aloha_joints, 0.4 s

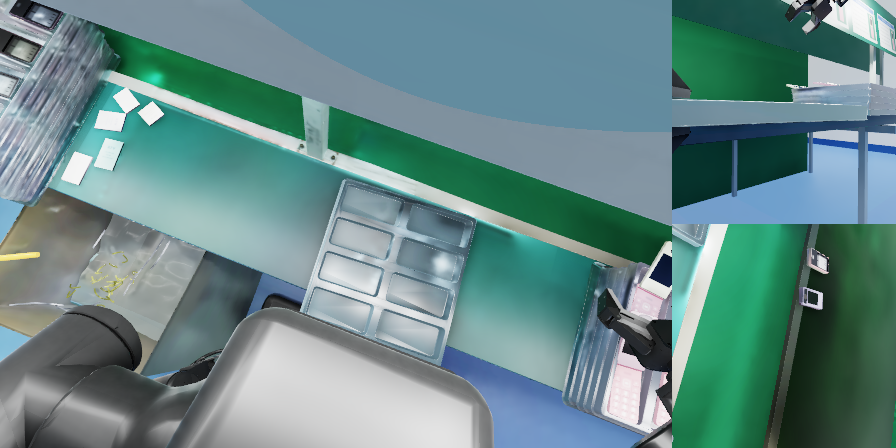R joints 19 -20 -39 -147 4 76 60, 356 -407 261, 77 21 -60, 26 -96 0, 107. L joints 46 32 -34 -90 -99 2 55, 48 60 10, 63 -78 -1, 0 1 -100, 18. Camera 162 23 850, 20 8 -98, 36 -93 0
[0.798, 0.552, -0.592, -1.565, -1.732, 0.038, 0.953, 0.17, 0.328, -0.347, -0.680, -2.571, 0.077, 1.327, 1.043, 1.00]

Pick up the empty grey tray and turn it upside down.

[0.781, 0.653, -0.573, -1.582, -1.710, -0.035, 0.983, 0.00, 0.328, -0.348, -0.680, -2.571, 0.075, 1.327, 1.042, 1.00]
